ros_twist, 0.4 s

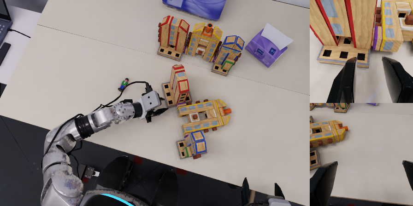R 240 -306 143, 87 23 -44, 25 -97 0, 82. L 360 50 64, 62 -61 -50, -71 -71 -1, 31. Camera 137 -22 857, 26 12 -96, 43 -90 0

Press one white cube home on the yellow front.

right_twist: {linear: {x: 0.000, y: 0.000, z: 0.000}, angular: {x: 0.00, y: 0.00, z: 0.00}}
right_gripper: {position: 0.083}
left_twist: {linear: {x: -0.022, y: -0.098, z: 0.040}, angular: {x: 0.11, y: 0.11, z: -0.13}}
left_gripper: {position: 0.032}
